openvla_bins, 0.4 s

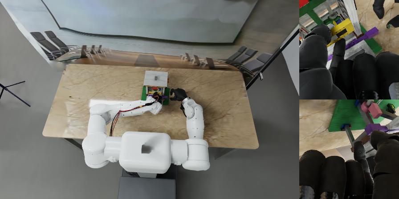R 159 -25 1353, -85 12 51, -16 86 -47, 21, tips 10 -130 186, 12 -161 187, -3 -130 114, 11 -124 105, 25 -126 96. L 47 -43 1309, 10 -85 51, 20 52 83, 16, tips -9 143 198, -11 157 185, -25 138 99, -4 131 97, 12 130 94. Camera 1308, -1 -47 -88

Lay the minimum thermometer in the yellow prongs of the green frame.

128 128 128 128 128 128 60 128 128 128 128 128 128 128 128 128 128 128 128 128 128 128 128 126 128 129 128 128 0 128 128 128 128 128 128 128 128 128 128 128 128 128 128 128
